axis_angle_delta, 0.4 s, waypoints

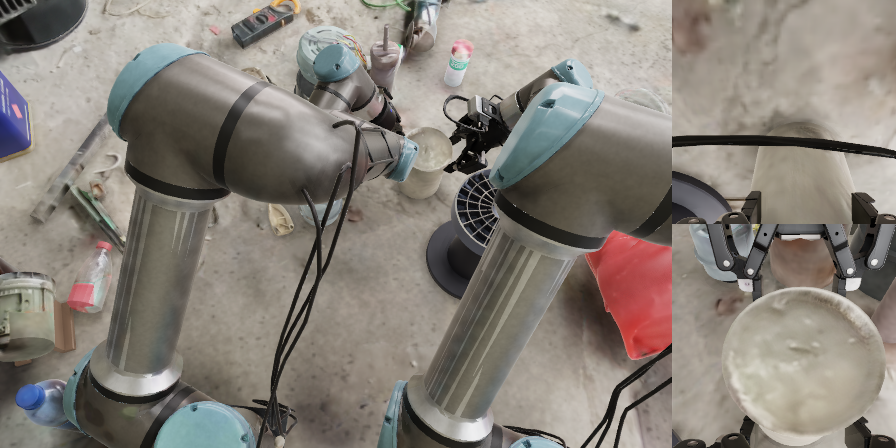R 646 -147 112, -1 53 -85, 100 3 1, 64. L 642 -46 113, 4 -52 -85, 100 4 2, 65. Camera -12 57 1034, 45 3 -89, 10 -100 2

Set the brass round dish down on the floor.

right position: 0.1 -0.1 0.5; rotation: 0.70 -0.71 0.08 0.4; gripper: 8.7
left position: -0.2 0.0 0.4; rotation: -0.71 0.18 -0.69 0.4; gripper: 8.8
